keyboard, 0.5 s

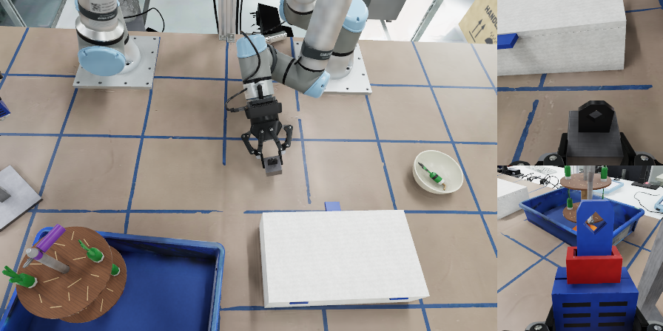R -563 590 483, 52 52 -68, -79 -1 -61, 63. L 108 747 444, 23 64 -73, -97 18 -14, 45. Camera 813, 5 86 50, 100 -6 0

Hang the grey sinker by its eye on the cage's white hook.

R> x40 L> a48 f3 s19 i1 e5 j1 x40
